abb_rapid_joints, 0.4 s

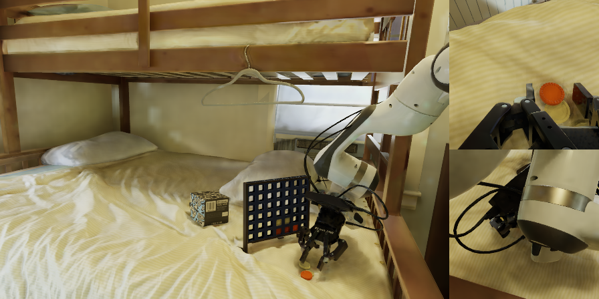R joints -31 40 5 -108 42 112 36, 516 -74 120, -6 76 -64, 100 2 -6, 48. Camera 189 596 572, 71 -68 -19, -69 -72 4
MoveAbsJ [-31.1,40.1,5.5,-108.3,42.0,111.9,35.7], vmax, fine, tool0;
g_MoveTo 47.8;

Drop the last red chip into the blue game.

MoveAbsJ [-30.6,41.4,6.5,-109.6,44.1,115.7,34.8], vmax, fine, tool0;
g_MoveTo 47.2;
